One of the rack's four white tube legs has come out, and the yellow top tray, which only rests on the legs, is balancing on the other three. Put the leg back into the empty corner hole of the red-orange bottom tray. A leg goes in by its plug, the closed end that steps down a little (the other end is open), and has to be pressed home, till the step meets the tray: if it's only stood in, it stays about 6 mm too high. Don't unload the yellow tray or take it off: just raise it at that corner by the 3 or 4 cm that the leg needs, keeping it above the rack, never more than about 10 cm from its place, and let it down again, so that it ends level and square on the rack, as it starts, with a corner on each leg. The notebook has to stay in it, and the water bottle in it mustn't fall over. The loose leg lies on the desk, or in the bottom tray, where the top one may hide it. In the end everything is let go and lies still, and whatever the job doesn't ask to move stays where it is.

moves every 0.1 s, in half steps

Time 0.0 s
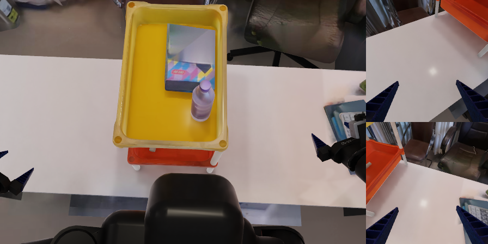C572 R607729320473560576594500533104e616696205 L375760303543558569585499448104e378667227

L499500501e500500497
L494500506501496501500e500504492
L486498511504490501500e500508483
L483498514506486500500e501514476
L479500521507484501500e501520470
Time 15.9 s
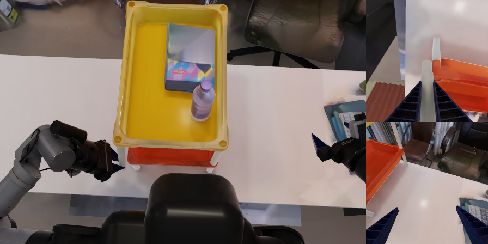C572 R607729320473560576594500533104e616696205 L454768300543590499481510598021e381714249

L501472504
L503470503
L504472504
L506476506504500499490
L510482510506500494490
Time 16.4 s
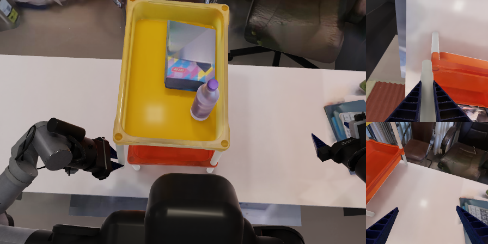C572 R607729320473560576594500533104e616696205 L455762301544590501481508598021e380712251

L514488511508500491490
L517494517510500490490
L518498515510500490490
L517500517508500489490
L516500515508500489490
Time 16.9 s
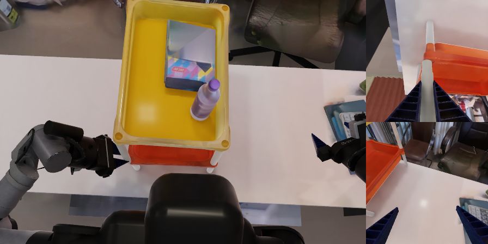C572 R607729320473560576594500533104e616696205 L459761305551586507482503598021e381715248

L511500511507498493490
L507500507
L504498504
L504498504
L503498503
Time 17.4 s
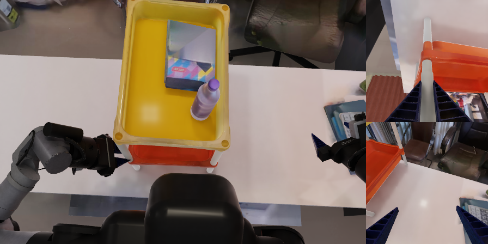C572 R607729320473560576594500533104e616696205 L460762306553585509481501598021e382717247

L503496503
L503496503
L503496503
L503498503
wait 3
L500502500
L500504500
L500510500
L501514499
L501516499
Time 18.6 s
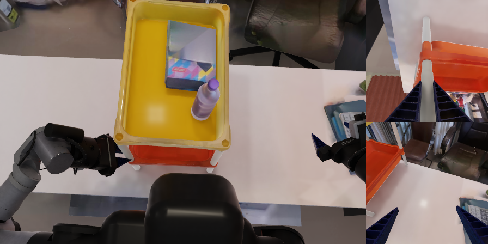C572 R607729320473560576594500533104e616696205 L460763306553584510481500598021e382718247

L500518500
L499516499
L499514499
L499510499
L499506499
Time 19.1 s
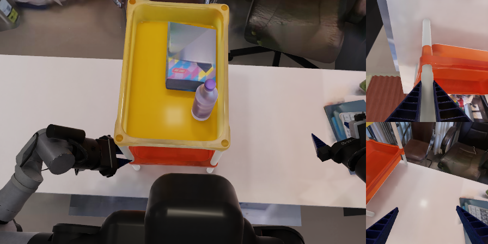C572 R607729320473560576594500533104e616696205 L460766306553584510481501598021e383719246

L499504499
L499504499
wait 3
L499504501
L499506501
L500510500
L499512499
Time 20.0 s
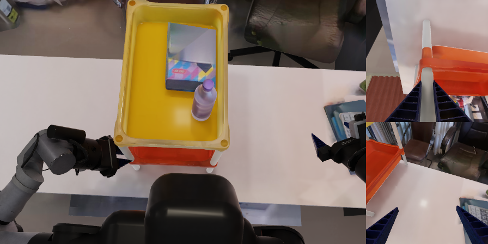C572 R607729320473560576594500533104e616696205 L460768306553584510481500598021e383720246

L497512497
L497512497
L496512496
L496512496
L497506497
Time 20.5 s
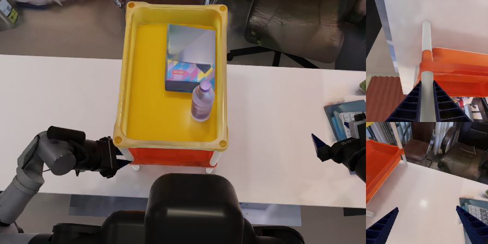C572 R607729320473560576594500533104e616696205 L460770306553584510481500598021e383720245

L497504497
L501500499
L503496500
L503496500
hold
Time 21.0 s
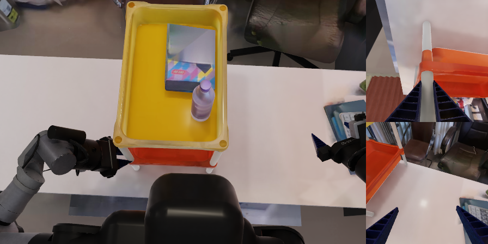C572 R607729320473560576594500533104e616696205 L460769306553584510481501598021e383720245

hold
hold
L501498501500500500515
L500498500501500499515
L494494500501500499522
L487494496499500501512
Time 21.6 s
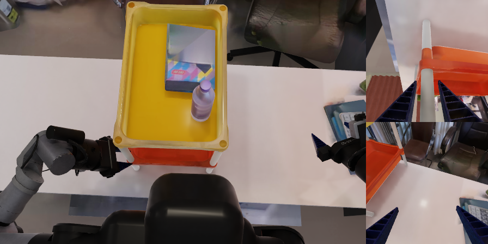C572 R607729320473560576594500533104e616696205 L460768306553584510481500598042e383719245

L475484494499500501514
L465478493500500500509
L455472495501500501515
L450468493499500501511
L455470495499498501514
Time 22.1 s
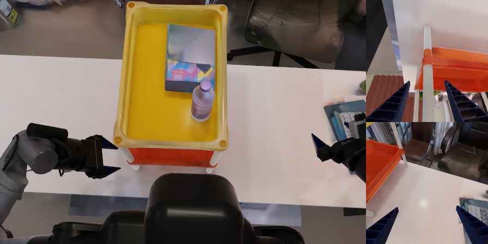C572 R607729320473560576594500533104e616696205 L450761304554584509482501598065e380714241

L459476496501498501509
L473486496501500501505
L484494499
L493498499
L494500500
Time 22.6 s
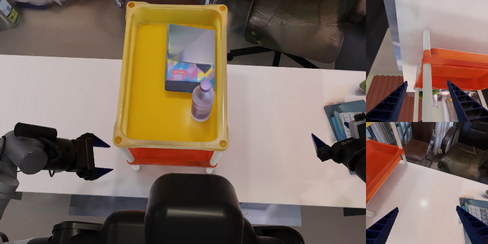C572 R607729320473560576594500533104e616696205 L446757304553584510481500598072e379712238

L496502499
L496502499
hold
hold
hold
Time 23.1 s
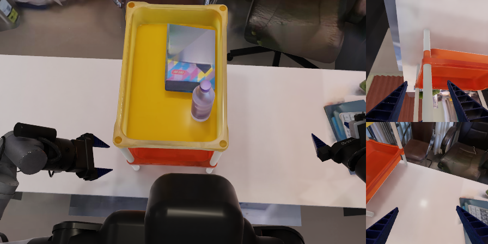C572 R607729320473560576594500533104e616696205 L446757303553584510481500598072e379712238

hold
hold
hold
hold
hold
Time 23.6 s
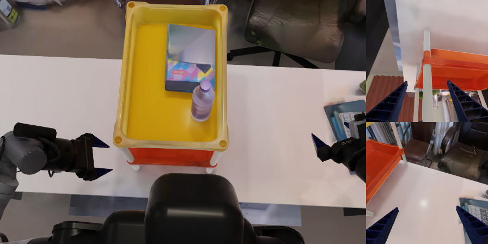C572 R607729320473560576594500533104e616696205 L445758303553584510481500598072e379712238

hold
hold
hold
